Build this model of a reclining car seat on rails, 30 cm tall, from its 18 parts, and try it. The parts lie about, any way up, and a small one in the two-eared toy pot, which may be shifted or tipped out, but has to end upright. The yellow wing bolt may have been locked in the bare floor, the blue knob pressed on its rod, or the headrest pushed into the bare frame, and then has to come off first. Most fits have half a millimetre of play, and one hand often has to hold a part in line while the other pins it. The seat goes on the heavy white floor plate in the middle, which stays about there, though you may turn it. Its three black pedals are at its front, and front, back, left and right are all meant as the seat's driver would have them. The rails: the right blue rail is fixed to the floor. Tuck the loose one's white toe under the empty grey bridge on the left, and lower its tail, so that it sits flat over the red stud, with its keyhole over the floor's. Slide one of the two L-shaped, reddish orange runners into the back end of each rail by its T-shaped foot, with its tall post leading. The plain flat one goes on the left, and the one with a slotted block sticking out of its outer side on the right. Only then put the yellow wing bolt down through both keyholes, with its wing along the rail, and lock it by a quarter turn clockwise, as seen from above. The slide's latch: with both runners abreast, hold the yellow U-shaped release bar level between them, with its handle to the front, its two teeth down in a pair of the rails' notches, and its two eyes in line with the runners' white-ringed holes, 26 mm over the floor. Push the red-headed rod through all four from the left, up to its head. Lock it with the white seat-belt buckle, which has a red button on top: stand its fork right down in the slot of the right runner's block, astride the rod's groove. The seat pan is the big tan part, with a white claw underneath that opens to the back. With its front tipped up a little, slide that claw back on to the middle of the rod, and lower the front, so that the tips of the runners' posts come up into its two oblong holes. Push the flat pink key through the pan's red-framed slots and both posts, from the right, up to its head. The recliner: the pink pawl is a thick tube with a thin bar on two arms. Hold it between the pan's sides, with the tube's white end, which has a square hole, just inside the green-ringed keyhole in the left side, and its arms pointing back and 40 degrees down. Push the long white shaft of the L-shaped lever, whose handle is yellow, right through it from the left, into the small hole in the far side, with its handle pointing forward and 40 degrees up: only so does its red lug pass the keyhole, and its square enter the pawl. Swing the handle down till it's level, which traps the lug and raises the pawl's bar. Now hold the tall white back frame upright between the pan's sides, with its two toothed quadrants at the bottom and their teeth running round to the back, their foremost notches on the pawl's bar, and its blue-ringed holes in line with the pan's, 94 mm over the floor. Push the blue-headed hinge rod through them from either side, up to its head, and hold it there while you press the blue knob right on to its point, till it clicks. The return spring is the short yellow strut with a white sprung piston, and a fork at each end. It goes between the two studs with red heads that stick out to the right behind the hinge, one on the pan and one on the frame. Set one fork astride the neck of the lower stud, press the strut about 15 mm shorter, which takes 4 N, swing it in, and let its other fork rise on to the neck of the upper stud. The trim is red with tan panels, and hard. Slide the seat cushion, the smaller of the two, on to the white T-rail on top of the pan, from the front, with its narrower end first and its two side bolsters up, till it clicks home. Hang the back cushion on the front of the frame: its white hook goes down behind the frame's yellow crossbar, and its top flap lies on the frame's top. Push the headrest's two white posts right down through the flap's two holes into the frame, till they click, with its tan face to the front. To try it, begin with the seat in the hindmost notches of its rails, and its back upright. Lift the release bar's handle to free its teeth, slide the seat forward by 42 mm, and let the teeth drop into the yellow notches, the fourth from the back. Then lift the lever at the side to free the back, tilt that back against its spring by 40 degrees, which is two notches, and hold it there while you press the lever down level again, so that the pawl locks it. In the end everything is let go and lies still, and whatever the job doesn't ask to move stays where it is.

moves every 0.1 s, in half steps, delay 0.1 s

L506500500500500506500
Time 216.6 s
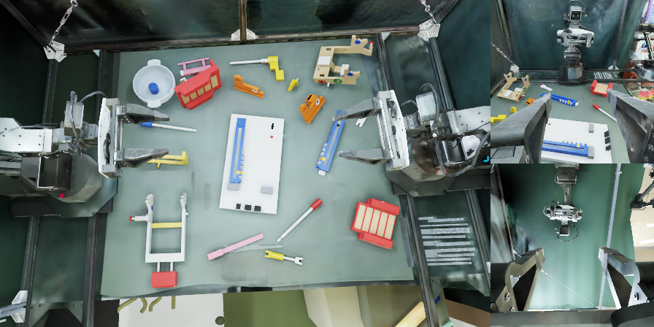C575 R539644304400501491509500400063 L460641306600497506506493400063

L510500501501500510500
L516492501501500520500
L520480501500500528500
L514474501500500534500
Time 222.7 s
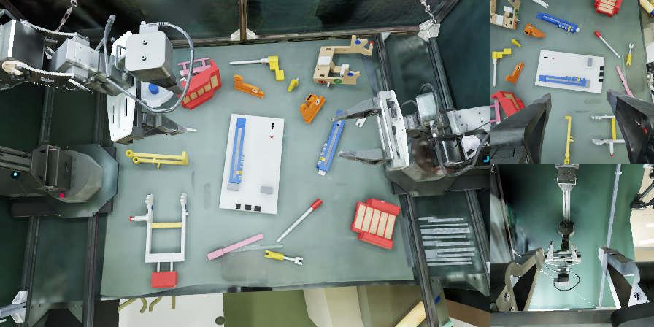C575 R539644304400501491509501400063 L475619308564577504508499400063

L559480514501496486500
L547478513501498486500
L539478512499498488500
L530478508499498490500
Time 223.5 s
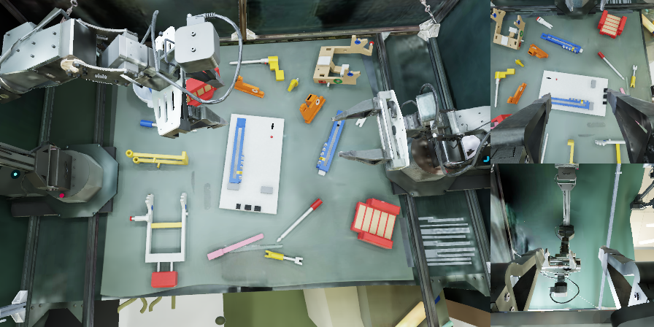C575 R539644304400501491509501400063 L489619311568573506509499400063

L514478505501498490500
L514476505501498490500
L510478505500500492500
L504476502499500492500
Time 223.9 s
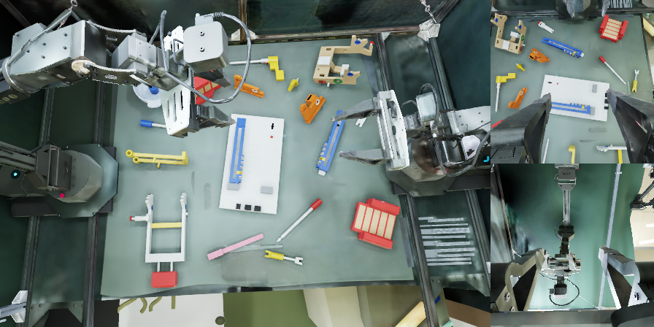C575 R539644304400501491509501400063 L492619311569572506510499400063

L498476502498498494500
L498476504500498494500
L496476502500500494500
L494478502500500494500
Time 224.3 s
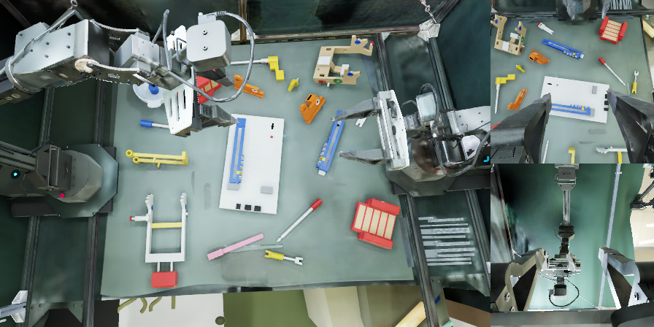C575 R539644304400501491509501400063 L492619311569572506510499400063

L494478504500498494500
L494478504500498494500
L494478502500500494500
L494478502500500494500
L494478500498500494500
L494478500498498494500
L494478502500498494500
L494478504500498494500
L494478502500500494500
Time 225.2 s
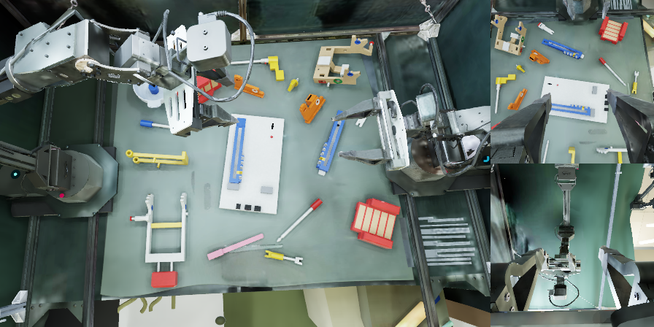C575 R539644304400501491509501400063 L492619311569572506510499400063

L494478502498500494500
L494478500500500494500
L494480502
L494478502500500494500
L506492500500496498500
L516504501500490500500
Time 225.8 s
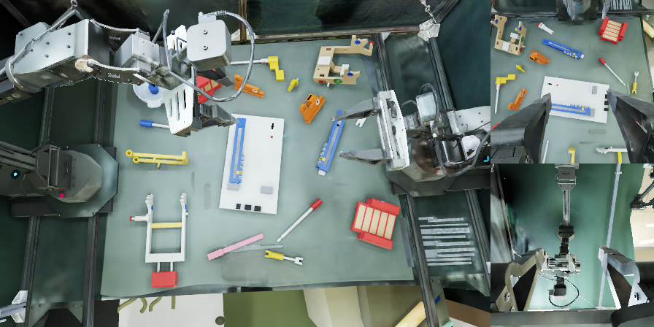C575 R539644304400501491509501400063 L492620312569572506511499401063

L532522500500484504500
L543534493502484506500
L541532493504486506500
L543532491506484504500
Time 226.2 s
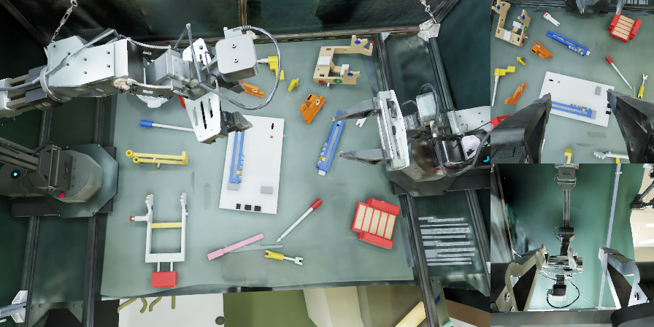C575 R539644304400501491509501400063 L499629312562577513521500402063

L543534489506482502500
L543534487506484502500
L543534485508484500500
L543534483510484499500
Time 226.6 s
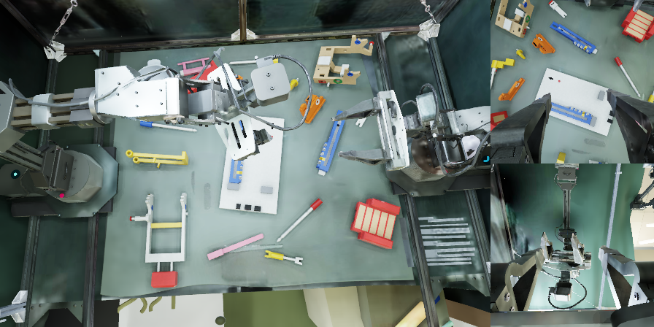C575 R539644304400501491509501400063 L507641310555580523531505405063

L543534481510484499500
L543532479510484497500
L542532477512486495500
L540530476512486495500
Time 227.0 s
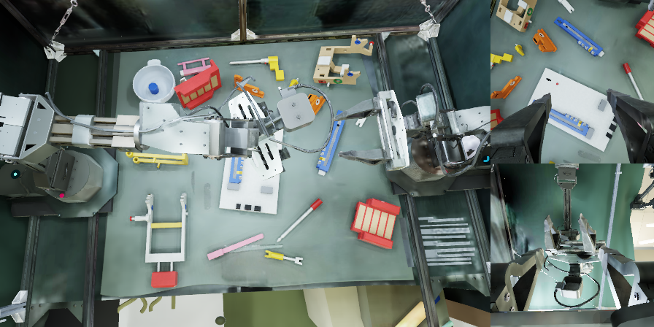C575 R539644304400501491509501400063 L515653307550580533541512410063

L540528470512488493500
L540528468515488491500
L538524468513488489500
L536522466515490487500
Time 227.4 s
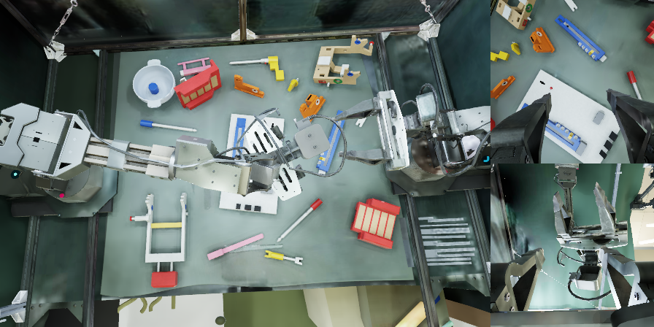C575 R539644304400501491509501400063 L522664301547577543548519414063

L536524464515490485500
L534522462515492485500
L533520458513494483500
L533522458513496483500
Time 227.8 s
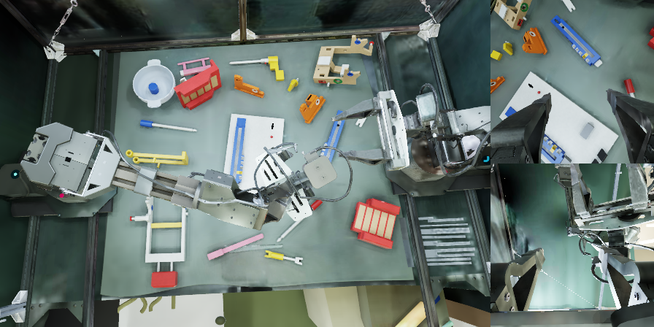C575 R539644304400501491509501400063 L528675295547571553554524419063

L533518458513496481500
L535520460511494479500
L536522464512492475500
L527506478509494479500
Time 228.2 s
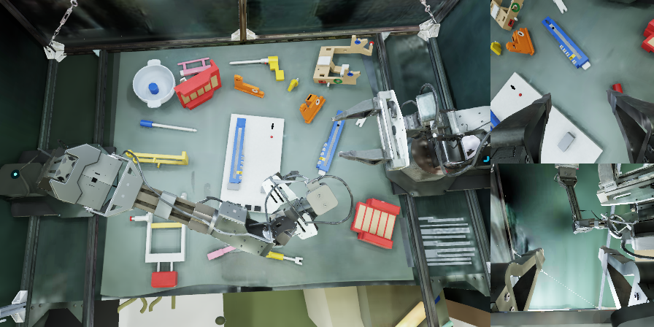C575 R539644304400501491509501400063 L533687288550563560559525424063

L530502504504488474500
L538502530500480468500
L530492530500484476500
L529488544498482476500
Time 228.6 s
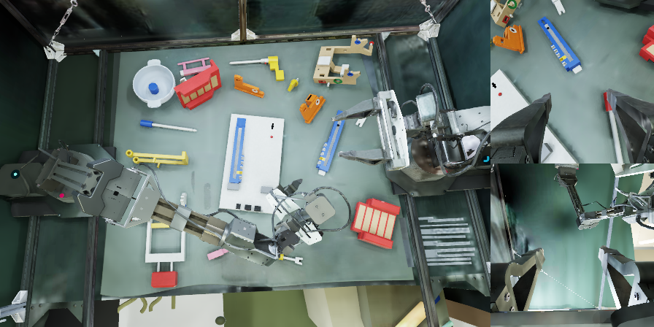C575 R539644304400501491509501400063 L537696289552556565567520429063

L533492556496478470500
L529490550498480472500
L529492556498480472500
L530494558496478468500
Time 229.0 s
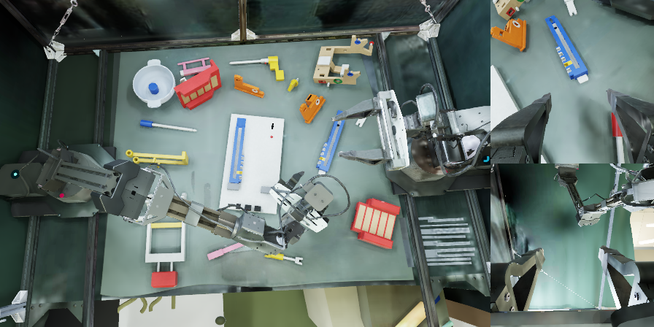C575 R539644304400501491509501400063 L541702297550551570577510437063

L525486544498484474500
L521478541499486478500
L520474535499488478500
R496510502504500496487 L517466523499492482500
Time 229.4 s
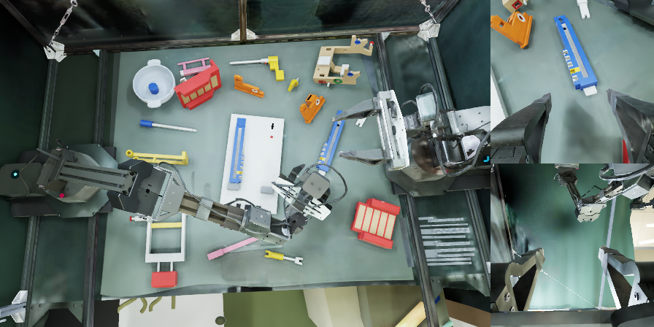C575 R539644304400501491509501400063 L543708303549547573583501444063

R492518505508502493487 L513458515501496488500
R487536513517504481493 L511450511501498490500
R483546519526506476500 L510450507501498490500
R480550525530506472500 L510450507501498490500
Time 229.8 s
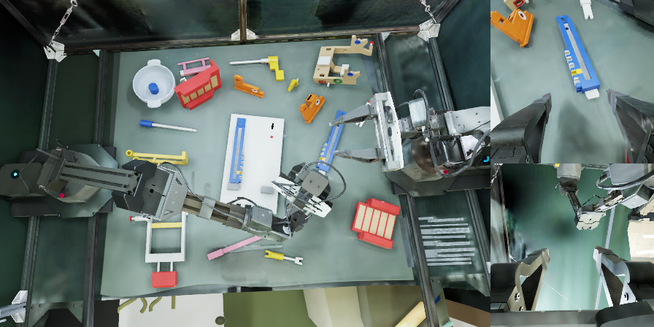C575 R537650305401511492509510401050 L544709304549547574584500445063

R480550525530506470500 L510452507501498490500
R484550527528504470500 L510450507499498490500
R488550525528502470500 L510450507499498490500
R490548525528500470500 L510450507499498490500
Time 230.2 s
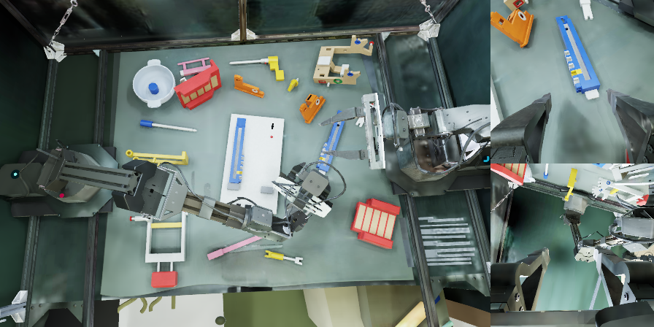C575 R535661309405531497512527405050 L544709304549547574583500445063

R492548528528500470500 L510450507501498490500
R496548528528498468500 L510450507501498490500
R498548528528496468500 L510450507499498490500
R502546526526494468500 L510452507499498490500
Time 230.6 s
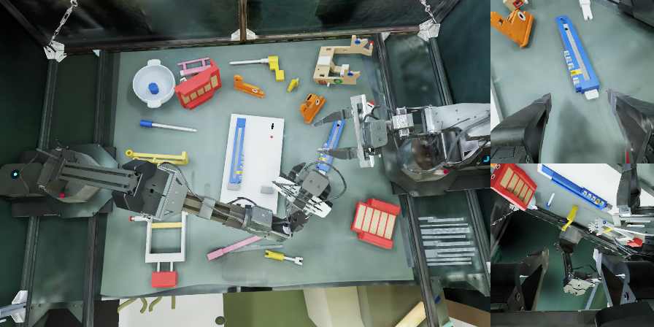C575 R535672314414551502522541411050 L544709304549546574583500445063

R504546526524492467500 L508452506501496490500
R508544527522492467500 L508450506501496490500
R510544527520492467500 L508452506499498490500
R514544525518490465500 L510450505499498490500
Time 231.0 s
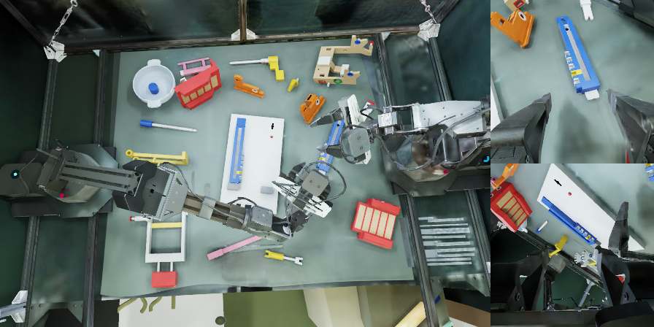C575 R537682318427568506537548421050 L544709304549546574584500445063

R517544523516488465500 L508450506499498490500
R521540523514488465500 L508452506500498492500
R521536521512486465500 L508450506500498492500
R523534521512484465500 L508452506500498492500
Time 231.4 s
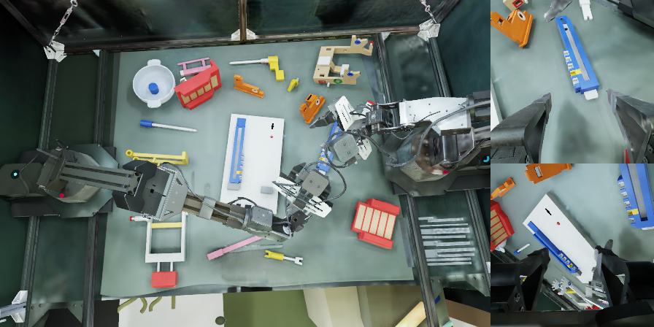C575 R542691322444582508556545431050 L544709304549546574584500445063

R527536520510484465500 L508452506501498490500
R529532518508482466500 L508452506499498490500
R529530516506482466500 L508452506500498492500
R533530516504482464500 L508450506500498492500
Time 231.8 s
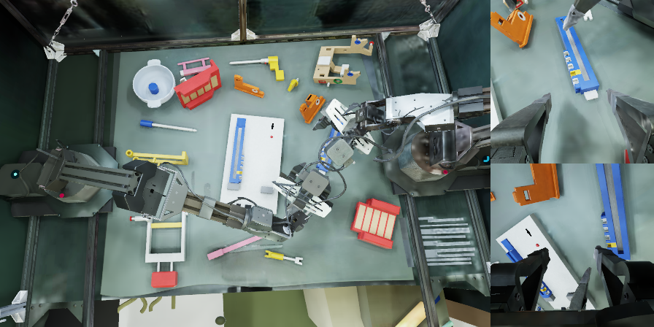C575 R548698325463593508574534442050 L544709304549546574583499445063

R533528514502480464500 L506452506500498492500
R535524512500480466500 L508452506499498492500
R531518510498482470500 L508452506499498492500
R523510509497488478500 L508450506499498490500
